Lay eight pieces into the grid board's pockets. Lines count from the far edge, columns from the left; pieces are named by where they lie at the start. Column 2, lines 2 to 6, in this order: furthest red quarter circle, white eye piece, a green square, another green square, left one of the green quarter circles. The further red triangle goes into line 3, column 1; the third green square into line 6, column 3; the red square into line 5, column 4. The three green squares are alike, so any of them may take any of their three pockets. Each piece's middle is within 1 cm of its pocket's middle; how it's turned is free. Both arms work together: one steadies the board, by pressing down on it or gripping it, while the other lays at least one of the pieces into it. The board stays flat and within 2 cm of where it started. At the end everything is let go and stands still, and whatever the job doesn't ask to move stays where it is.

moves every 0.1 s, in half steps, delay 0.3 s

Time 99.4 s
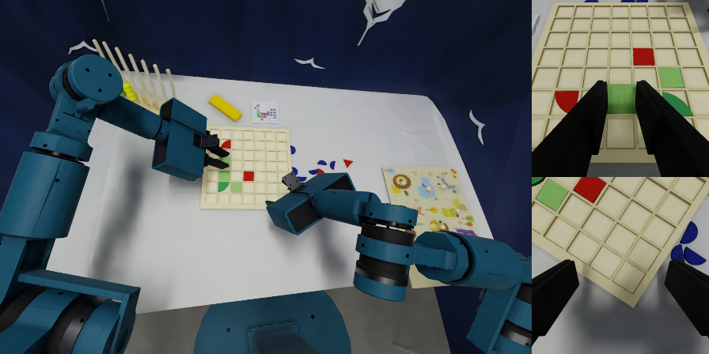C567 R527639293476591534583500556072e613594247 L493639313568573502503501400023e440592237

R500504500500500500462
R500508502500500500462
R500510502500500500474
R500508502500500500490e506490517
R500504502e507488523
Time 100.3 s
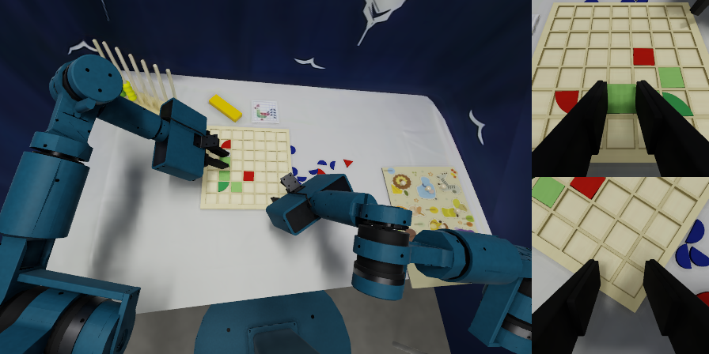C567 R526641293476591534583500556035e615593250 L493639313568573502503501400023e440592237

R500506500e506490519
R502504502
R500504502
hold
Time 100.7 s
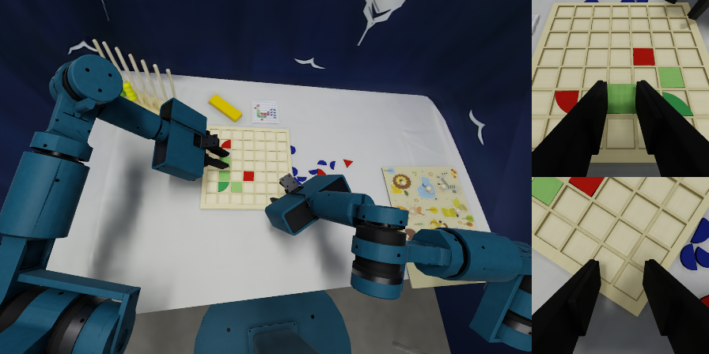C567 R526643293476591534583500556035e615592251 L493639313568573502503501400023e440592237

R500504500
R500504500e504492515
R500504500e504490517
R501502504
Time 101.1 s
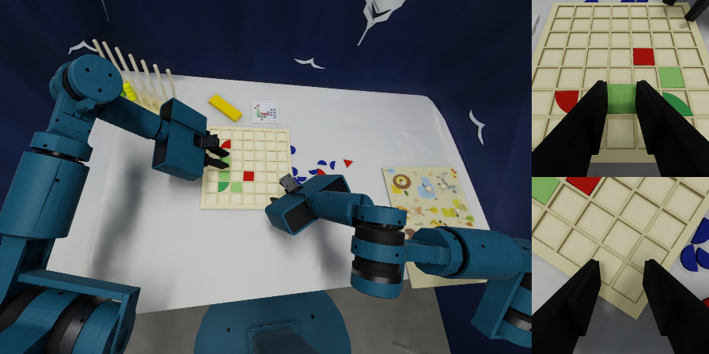C567 R526644293476591534583501556035e616592253 L493639313568573502503501400023e440592237

R502504500
R502506500
R500504500
Re501492510
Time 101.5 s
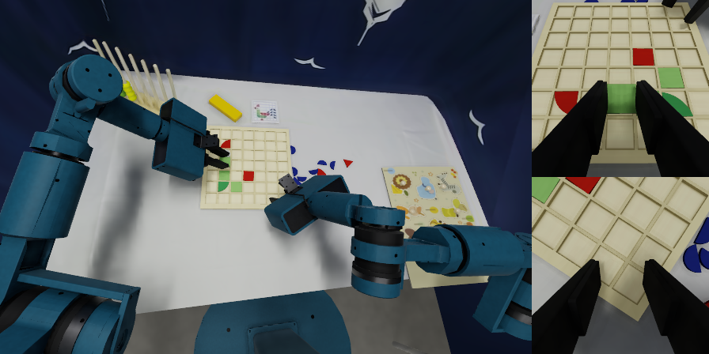C567 R526644293476591535582501557035e616591254 L493639313568573502503501400023e440592237

Re501492510
hold
hold
hold
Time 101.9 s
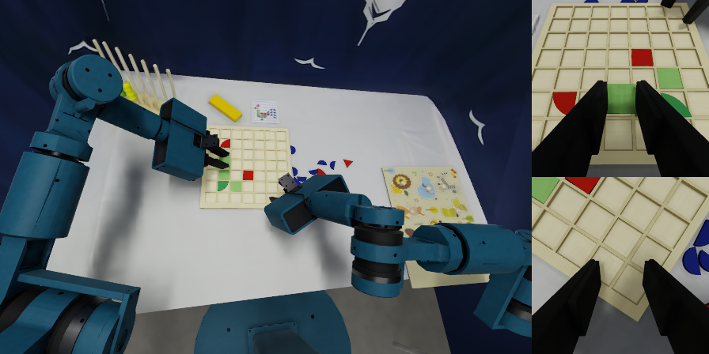C567 R525644294476590535582500557035e617590255 L493639313568573502503501400023e440592237

L500506502e500498502
L497520506e500496504
L497520506e498496504
L500508502e498498502
hold
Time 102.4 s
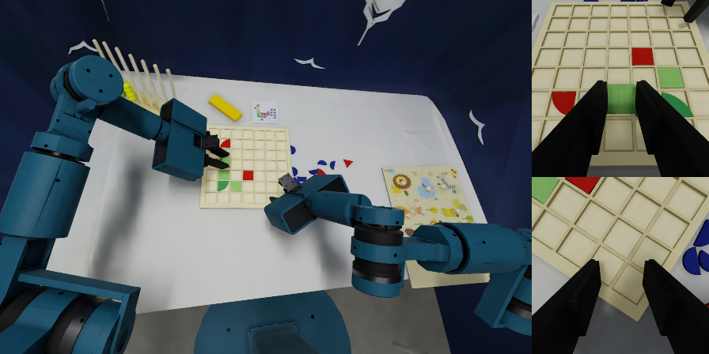C567 R525644294476590535582500557035e617590255 L493641313568573502503501400023e440591237

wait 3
L496500501
L494500501
hold
hold
L500500500500500500514
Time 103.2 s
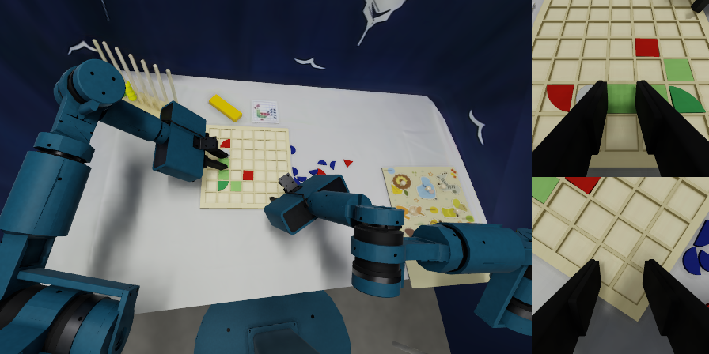C567 R525644294476590535582500557035e617590255 L492642314568573502503500400023e440591237

L500500500500500500506
hold
hold
hold
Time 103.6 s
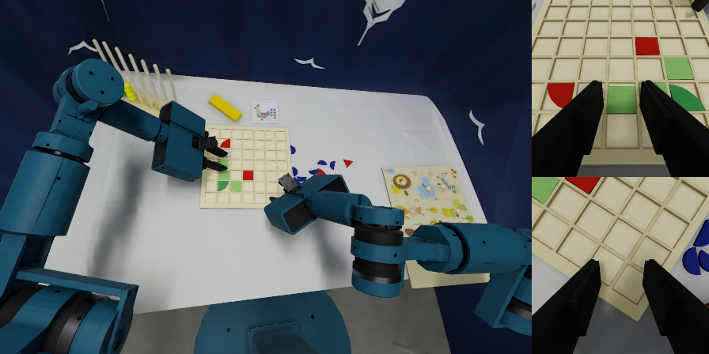C567 R525644294476590535582500557035e617590255 L492642314568573502503500400032e440591237

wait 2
L500492500
L500484500
L500478500e482498502
L500474500e477496503
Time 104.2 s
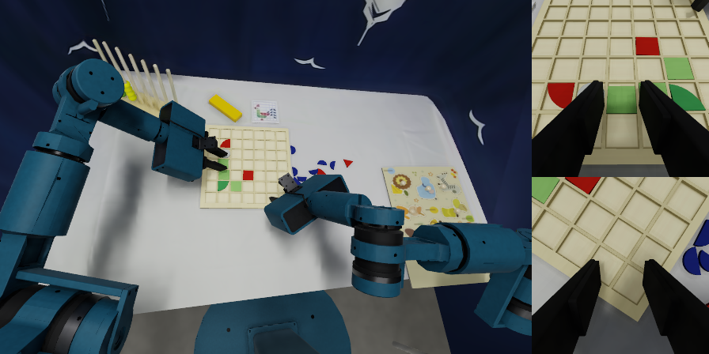C567 R525644294476590535582500557035e617590255 L492642314568574502503500400029e439591237

L498478500
L500490502
hold
hold
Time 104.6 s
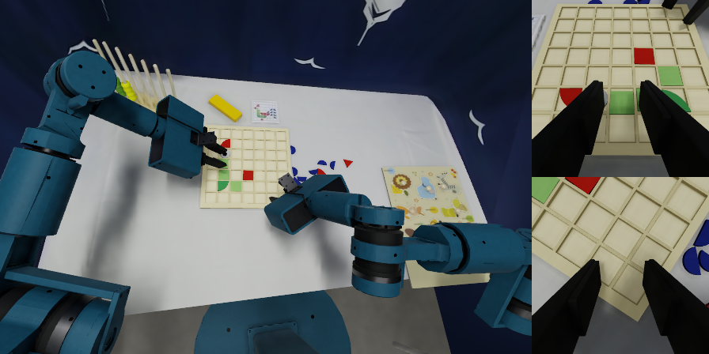C567 R525644294476590535582500557035e617590255 L491637314568573503504500400029e437591237

hold
L492500499500500504500e500500500
L468502496502504514500e502500500
L434502492505506527500e502500500
L407498489506506537500e502500500
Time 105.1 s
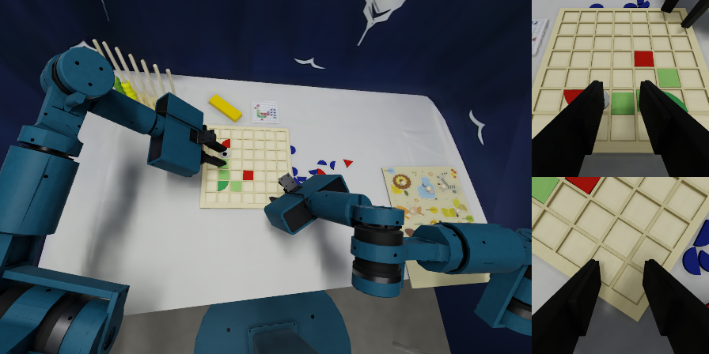C567 R525644294476590535582500557035e617590255 L489637314566575502503501400029e437591238

L381492485503504543500e504500500
L365480481500498546500e504498502
L358466475500494548500e502500500
L363456463498490546500e504500500
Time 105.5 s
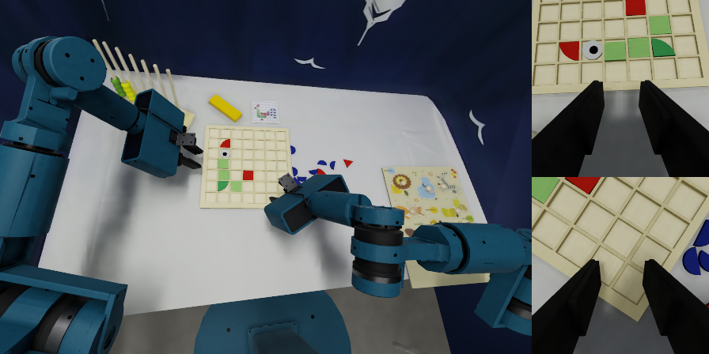C567 R525644294476590535582500557035e617590255 L470637311544590502498503400029e437590238

L376452459495484540500e504500500
L400454458494484532500e502498502
L428462463497486524500e502500500
L461478477499492512500e502500500
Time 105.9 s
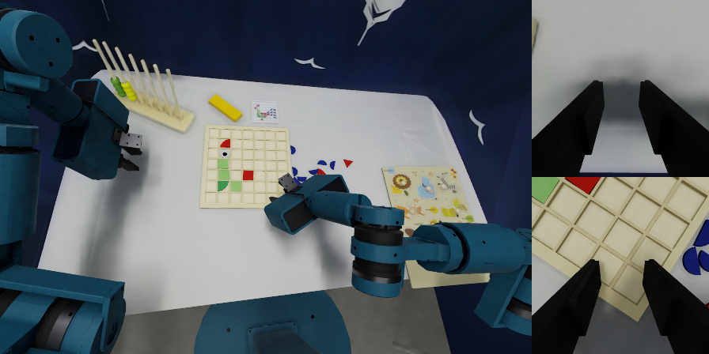C567 R525644294476590535582500557035e617590255 L440628303510599501505501400029e438590238

L487492492e500498502
hold
hold
hold
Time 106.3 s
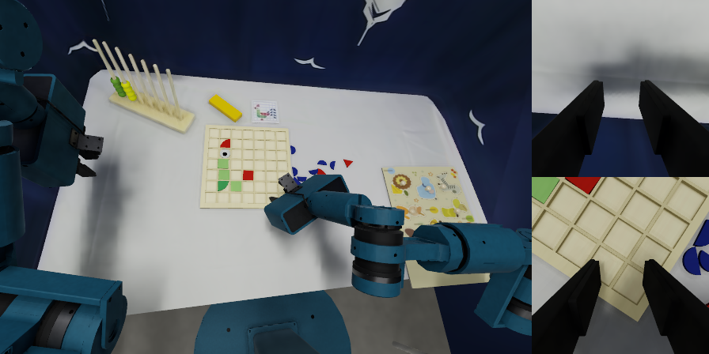C567 R525644294476590535582500557035e617590255 L430622298499600500512500401029e438590238

hold
R502494500
R502486500
R500478500
R498474500
R498476502e498484520
R498488502e500488516
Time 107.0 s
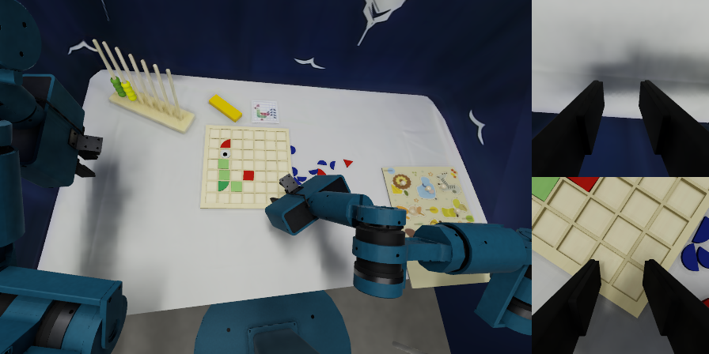C567 R526642293476591534583500556035e617589256 L430622298499600500512500401029e438590238

R500496502
hold
hold
hold
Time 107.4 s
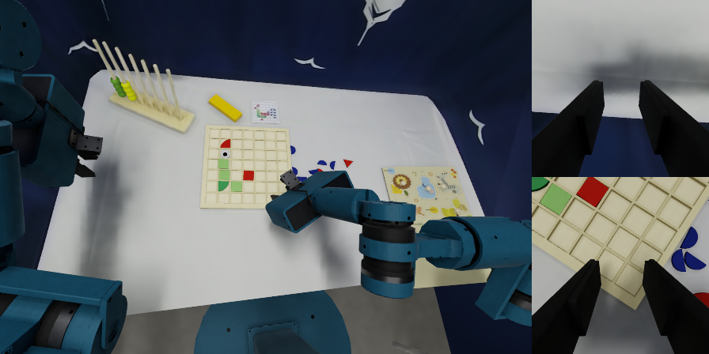C567 R526639293476591534583501556035e617588258 L430622298499600500512500401029e438590238

hold
R505496511498506500500e496498501
R519488539496522501500e496496503
R540482571495540505500e496496503
R561480594491556507500e495496505
R580482601485568506500e491494507
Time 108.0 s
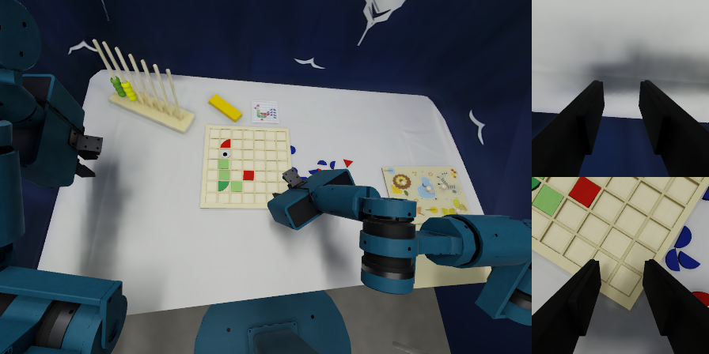C567 R528638297479591535587501550035e617587259 L430622298499600500512500401029e438590238

R596490590481574508500e489494505
R604502571477578509500e491496505
R603514547471578507500e489496505
R594522524469572506500e488496503
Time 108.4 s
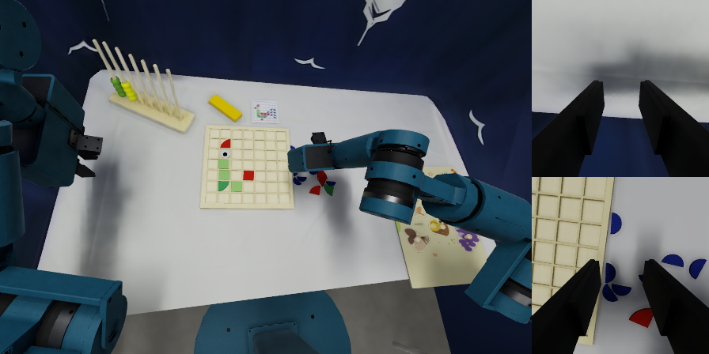C567 R546635318492594533600508501035e615586260 L430622298499600500512500401029e438590238

R580528502471562507500e490498501
R560528487473550503500e492500499
R540522483478536501500e492496503
R522512489488520503500e494498501
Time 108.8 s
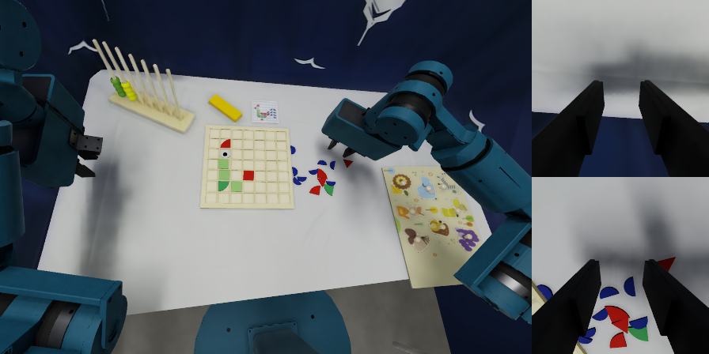C567 R567640324501599513585506447035e613586260 L430622298499600500512500401029e438590238

R506504497496508501500e498500500
hold
hold
hold
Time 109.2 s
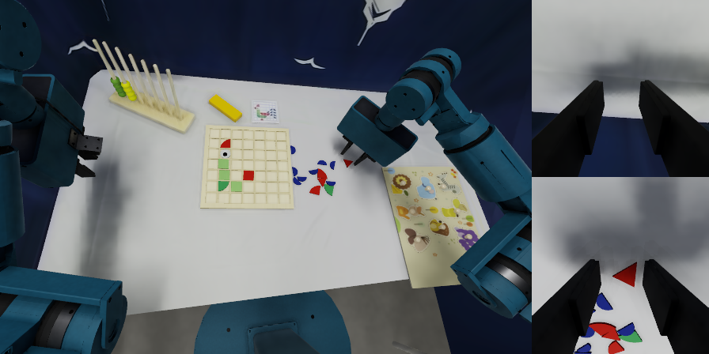C567 R573643322502600502573500432035e612586260 L430622298499600500512500401029e438590238

hold
R500502500
R500504498
R500504498
R500504498e517496510
R500506498e521496513
R504506500
R500504500
R498504498
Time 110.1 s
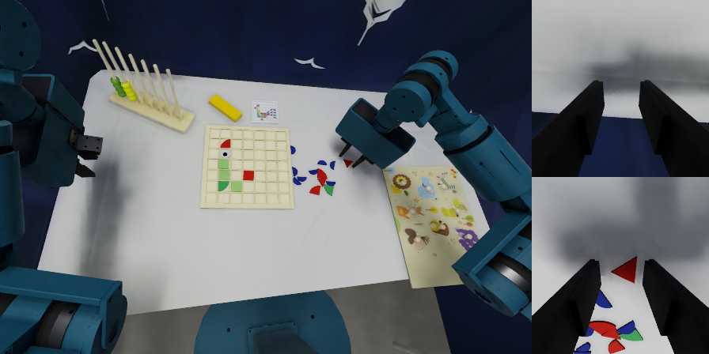C567 R573644321502600501573500432035e613585261 L430622298499600500512500401029e438590238

R500504498e515496508
R500506498e519494510
R504504500
hold
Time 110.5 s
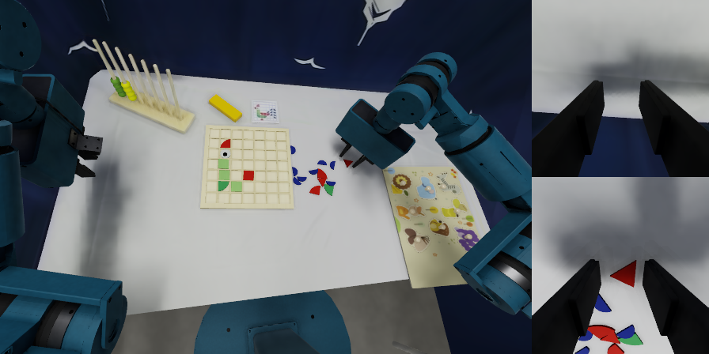C567 R572645320501600501573500432035e615585262 L430622298499600500512500401029e438590238

hold
hold
R502500502500502500500
R503502506
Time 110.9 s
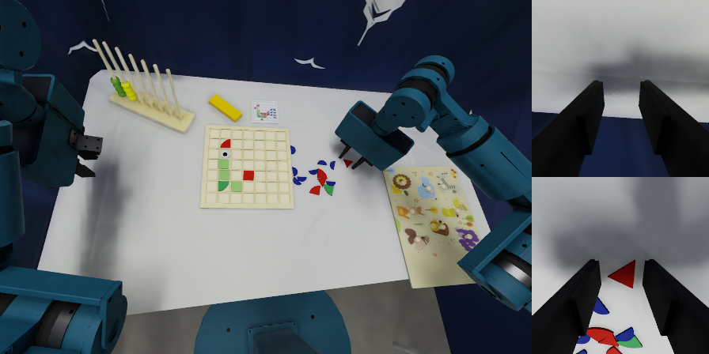C567 R572645320502600501573500432035e617585263 L430622298499600500512500401029e438590238

R501504504
R502504500
R502504500500500500493e515494510
R502504500500502500493e517492512
R504502502
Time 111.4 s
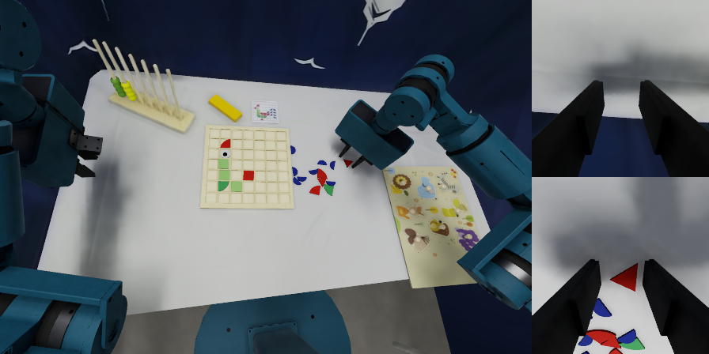C567 R572645321501600501573500431035e617584263 L430622298499600500512500401029e438590238

R500502502
R500502502500500500489
R502500500500500500489
R502500500500500500495
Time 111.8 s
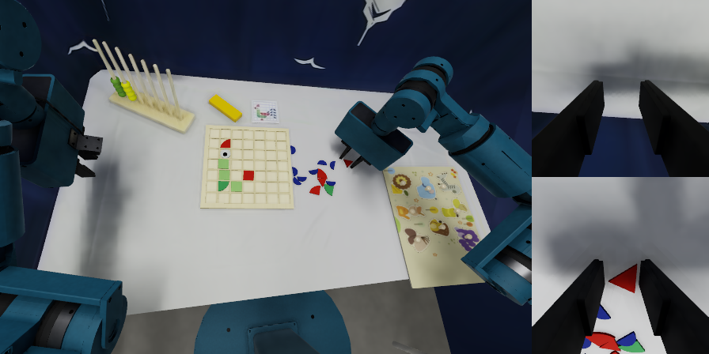C567 R572646321501600501572500431028e619584264 L430622298499600500512500401029e438590238

Re513492512
R502492500e514488514
R504484500
R500478500
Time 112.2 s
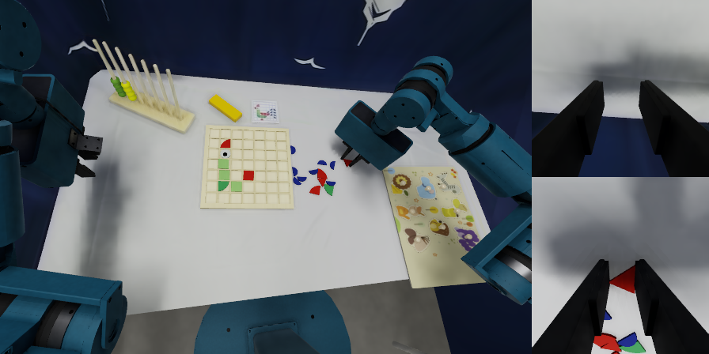C567 R572646321501600501573500431020e620583265 L430622298499600500512500401029e438590238

R500474502
R500472502
R500472502
R500478502e508486515
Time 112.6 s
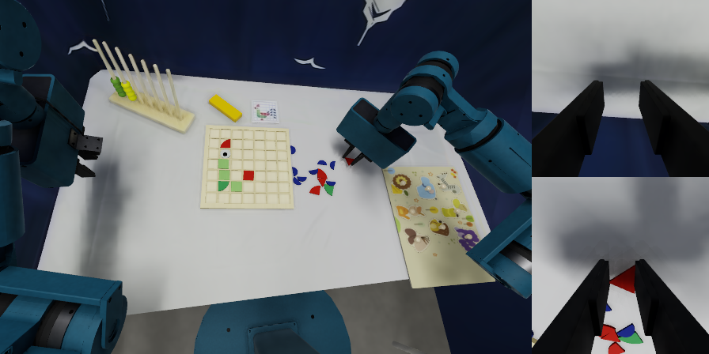C567 R573642321502600501573500431020e621582267 L430622298499600500512500401029e438590238

R500478500e510484515
R504474502
R500474502
R500472502
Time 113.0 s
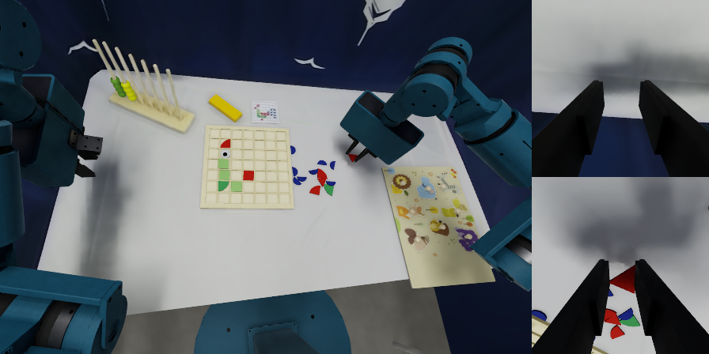C567 R573637321501600501572500431020e622580269 L430622298499600500512500401029e438590238

R500478502
R498490502
R498498500
hold
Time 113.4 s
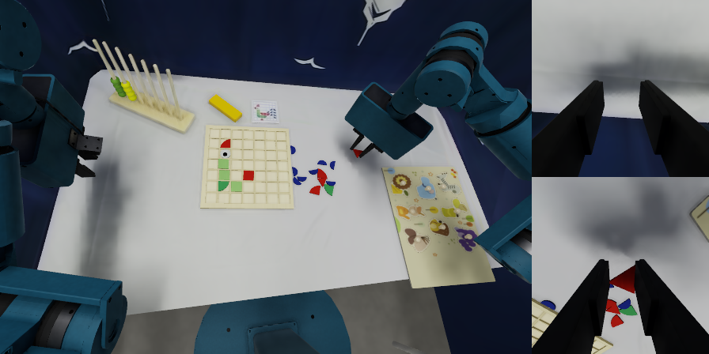C567 R573631322502600502573500431020e623578270 L430622298499600500512500401029e438590238

hold
R502502500e498500500
R502504502502498498500e497504496
R501508506507496495500e493510489
R499512508511496495500e490516483
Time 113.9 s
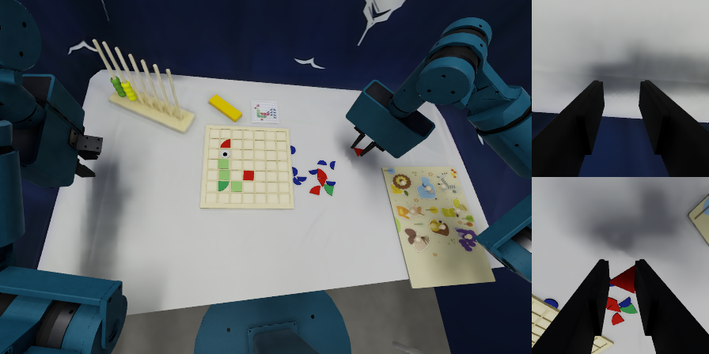C567 R573631322501600502572500431020e622578270 L430622298499600500512500401029e438590238

R499514508513494496500e491524477
R501516508517492492500e488526470
R501516508519492492500e486530466
R501512508519490490500e483532462
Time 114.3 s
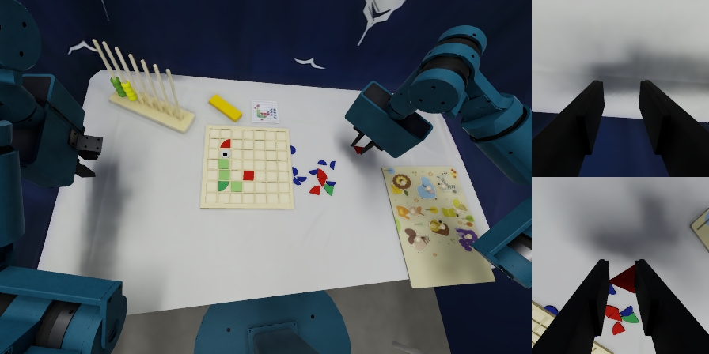C567 R574633324505599510575502433020e620581267 L430622298499600500512500401029e438590238

R499508508522490489500e481532457
R499506506522490489500e482532453
R503498506524490489500e480534449
R502492502526492487500e481534445
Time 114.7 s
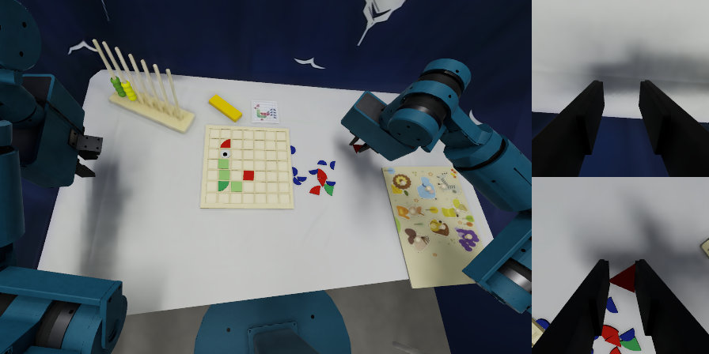C567 R574635327512596527579507440020e617587259 L430622298499600500512500401029e438590238

R502486498526492485500e479530443
R504480497524490485500e479528441
R507474493524492487500e479526439
R507470489522494485500e479524439
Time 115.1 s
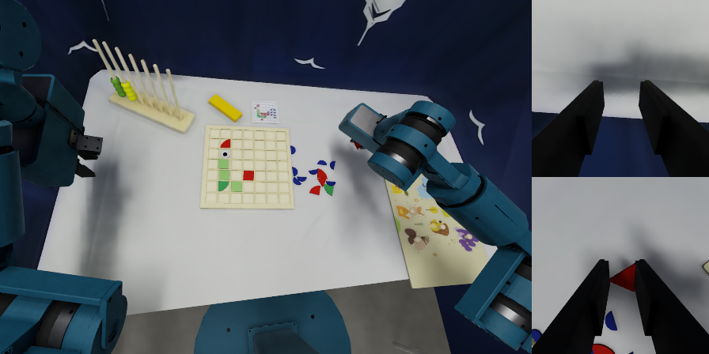C567 R575632329519587546584510447020e613594248 L430622298499600500512500401029e438590238

R512464487522496483500e479520441
R512458483522498485500e481518441
R515458480520498484500e483514443
R515460480518498484500e484512446
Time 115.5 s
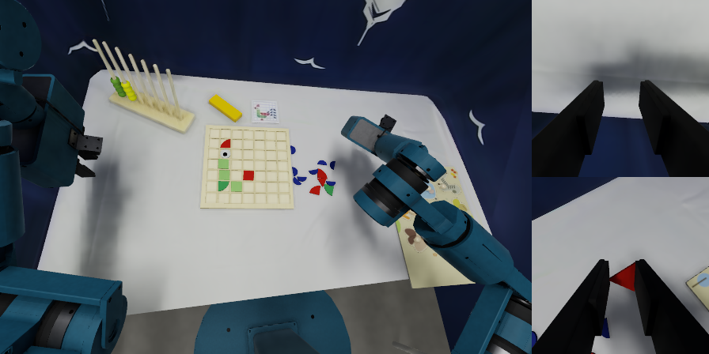C567 R577623327527572564588508454020e608600234 L430622298499600500512500401029e438590238

R515460478516500484500e486510450
R515460478514500486500e485506456
R515462480514502488500e489506458
R515470480509502489500e490504467
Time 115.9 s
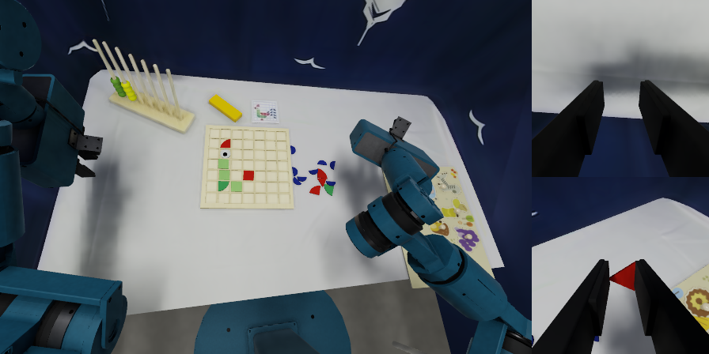C567 R580615324534560573589504455020e605602224 L430622298499600500512500401029e438590238

R512474483507500491500e493502473
R508482487505500495500e494502479
R505492493e495500489
Re499500496
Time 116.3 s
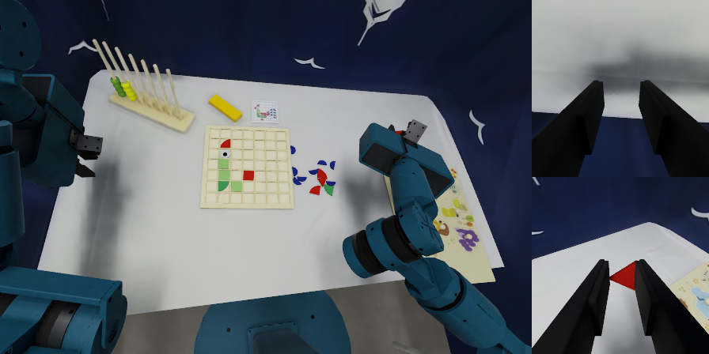C567 R583607320538550577589501455020e603603217 L430622298499600500512500401029e438590238

hold
hold
hold
hold
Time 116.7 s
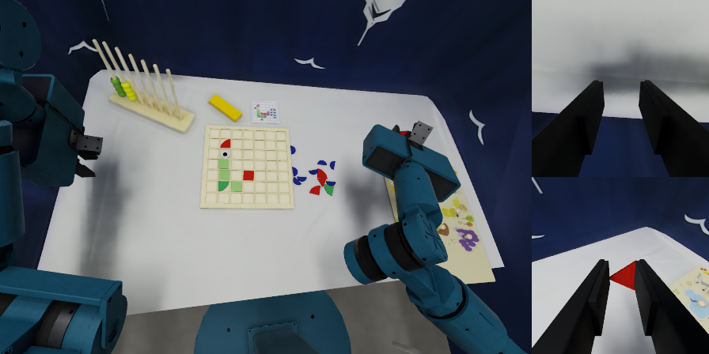C567 R583606319539549578589500455020e602603215 L430622298499600500512500401029e438590238

R490496503502498500500e500500504
R460486513508492501500e499496512
R422474525513482506500e497494524
R388466529515472508500e496490536
R354458526519466508500e492486545
R329456517521460509500e491480555
R314462503519454508500e493478560
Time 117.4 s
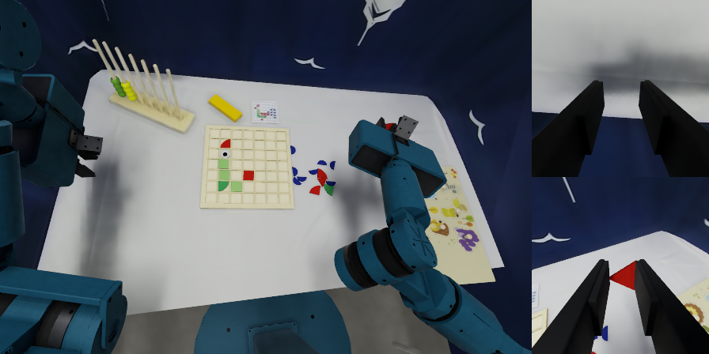C567 R567602323526544586594507468020e601601220 L430622298499600500512500401029e438590238

R306472488517450506500e490472563
R310488473516450504500e488468565
R322512460512452501500e488464565
R339534450508454497500e488462563
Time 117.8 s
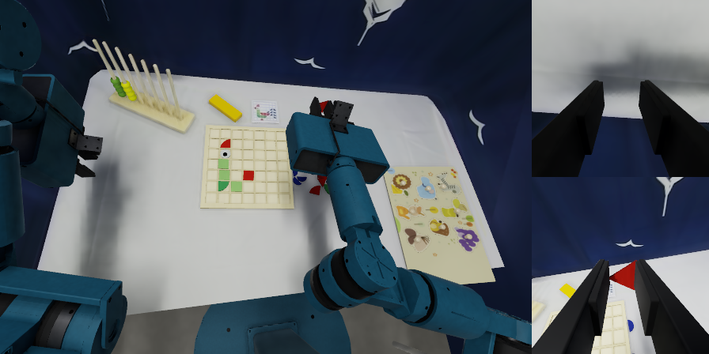C567 R526594323492532594599516503020e600597231 L430622298499600500512500401029e438590238

R365554451507456493500e488460561
R394572461503460490500e491458559
R425588473499468488500e491458555
R455592490498474486500e490458549
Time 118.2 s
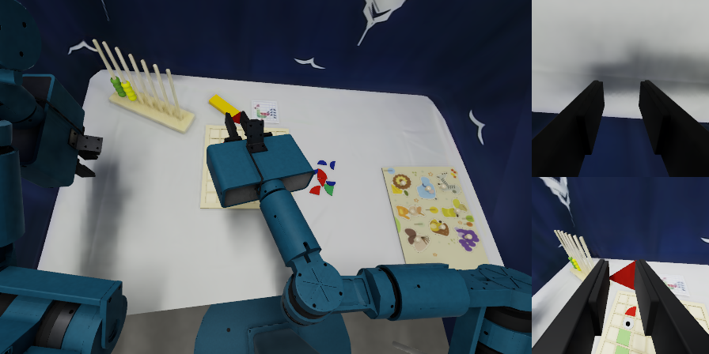C567 R488604312456527586590514542020e597588246 L430622298499600500512500401029e438590238

R477592505498480484500e493460543
R499584522498486486500e491464537
R512574530498490486500e496468534
R520560537497496488500e495470528
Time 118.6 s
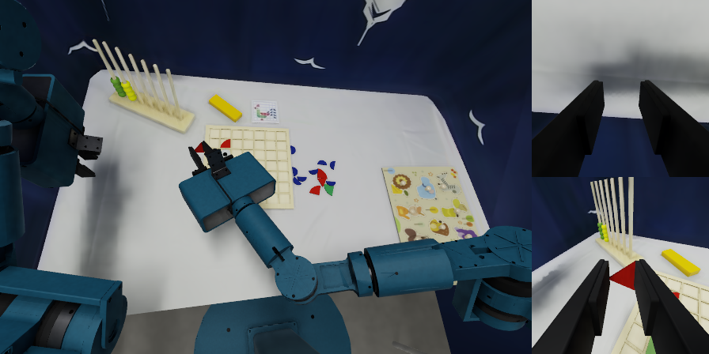C567 R479624310444534575582507557020e595579256 L430622298499600500512500401029e438590238

R520546535499498490500e495476522
R519532528499498492500e498484516
R512514520e501490510
R505504509e501496504
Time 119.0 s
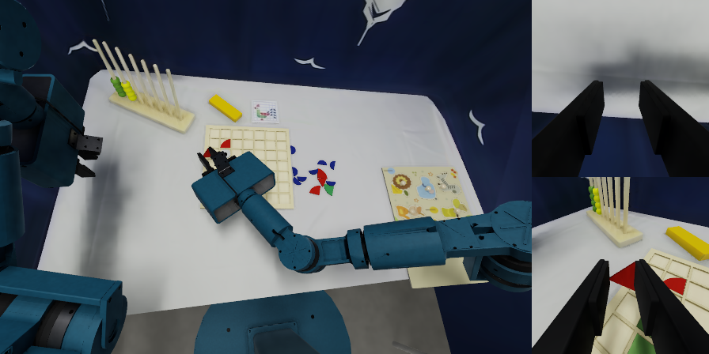C567 R483636316445540573580502560020e594574261 L430622298499600500512500401029e438590238

hold
hold
hold
hold
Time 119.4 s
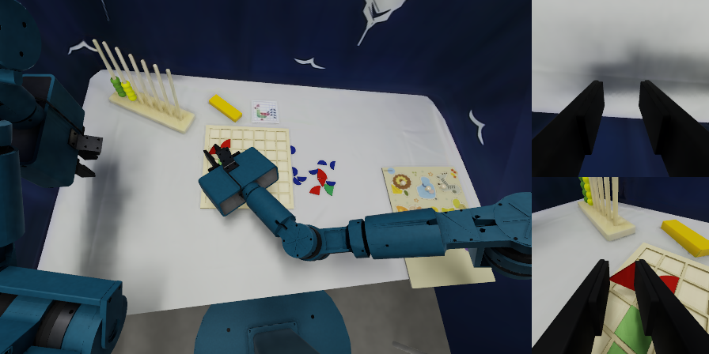C567 R484638319445541572580500560020e594573263 L430622298499600500512500401029e438590238

R500508500e497504496
R498520500e492510485
R498522498e490510483
R500512498e495504491
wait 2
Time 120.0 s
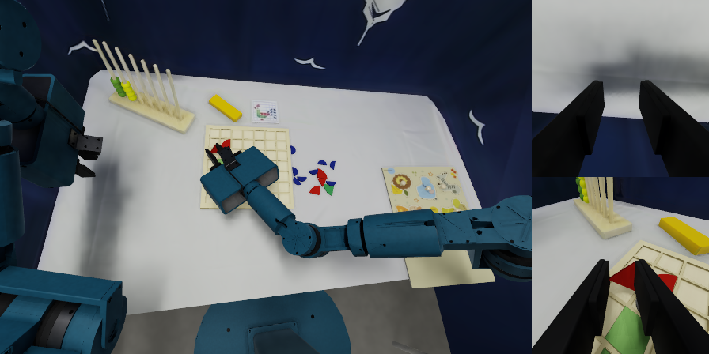C567 R485641320445541573580500560020e593573262 L430622298499600500512500401029e438590238

hold
hold
R500500500500500500507
R500500500500500500507
hold
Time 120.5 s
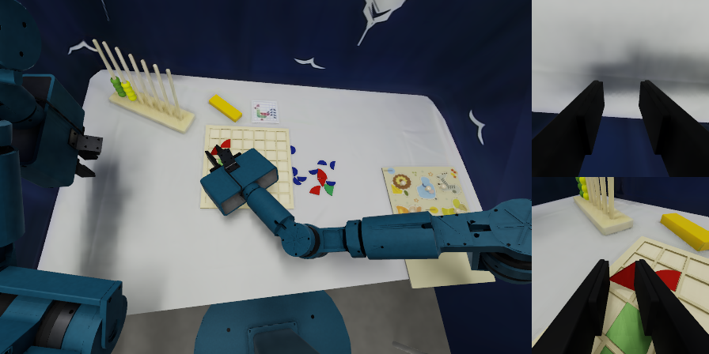C567 R485641320445541573580500560020e593574261 L430622298499600500512500401029e438590238

hold
hold
hold
R500492500
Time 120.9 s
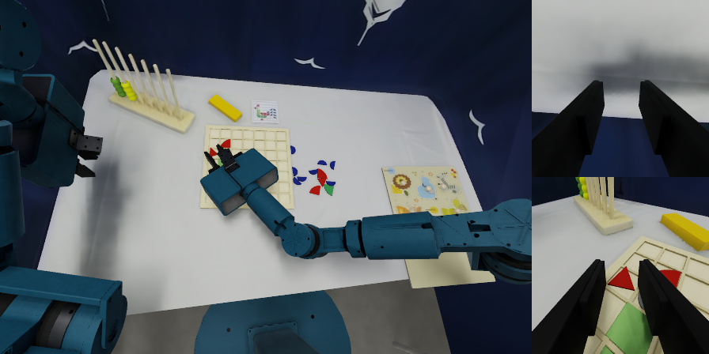C567 R485641320445541573580500560027e593574261 L430622298499600500512500401029e438590238

R500484500
R500476502
R500472502
R500476502
R500488502e508506499
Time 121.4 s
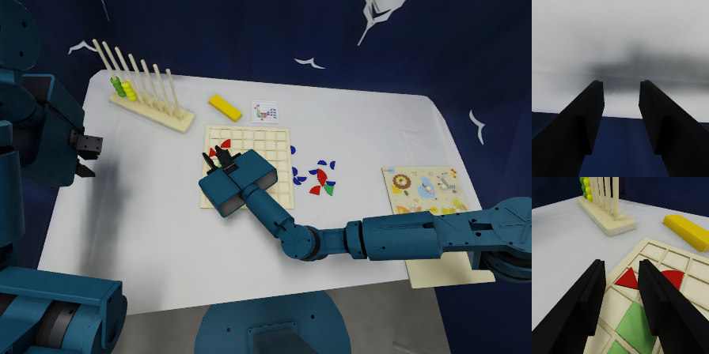C567 R484639319445542572580501560027e593573262 L430622298499600500512500401029e438590238

Re505512493
hold
hold
hold
